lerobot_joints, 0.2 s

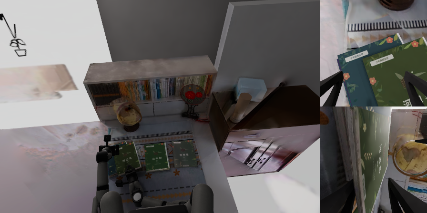R joints 4 -2 -67 -79 -85 50 -5, 419 189 56, 91 29 -31, 29 10 95, 47. L joints -3 20 12 -115 8 72 -19, 548 311 130, 66 -7 -75, -7 -100 3, 90. Camera -113 -13 1204, 70 -4 -71, -8 -100 -3
{"right_j1.pos": 4.1, "right_j2.pos": -2.5, "right_j3.pos": -67.2, "right_j4.pos": -79.3, "right_j5.pos": -84.6, "right_j6.pos": 49.5, "right_j7.pos": -4.8, "right_grip.pos": 52, "left_j1.pos": -2.7, "left_j2.pos": 19.8, "left_j3.pos": 11.6, "left_j4.pos": -115.2, "left_j5.pos": 8.4, "left_j6.pos": 72.1, "left_j7.pos": -18.8, "left_grip.pos": 100}

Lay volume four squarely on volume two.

{"right_j1.pos": 3.1, "right_j2.pos": -2.4, "right_j3.pos": -68.1, "right_j4.pos": -81.0, "right_j5.pos": -84.9, "right_j6.pos": 50.6, "right_j7.pos": -6.8, "right_grip.pos": 28, "left_j1.pos": -2.7, "left_j2.pos": 19.8, "left_j3.pos": 11.6, "left_j4.pos": -115.2, "left_j5.pos": 8.4, "left_j6.pos": 72.1, "left_j7.pos": -18.8, "left_grip.pos": 99}
